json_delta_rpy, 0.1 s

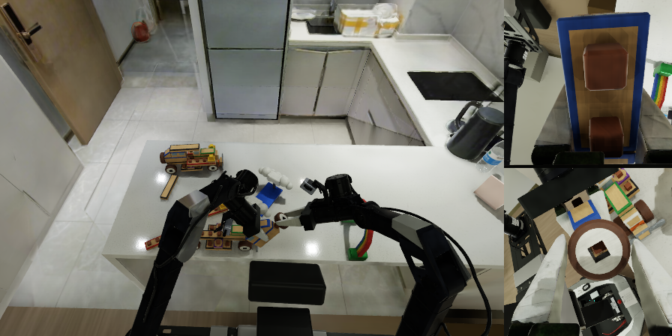R 323 -39 241, 11 87 -49, 77 -38 -51, 51. L 304 17 178, -23 -61 -76, 96 -1 -29, 31. Camera -76 50 957, 64 2 -77, 4 -100 1

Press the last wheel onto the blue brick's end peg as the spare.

{"right": {"position": {"x": -0.3, "y": 0.5, "z": -2.1}, "grip": 0.11}, "left": {"grip": 0.00}}
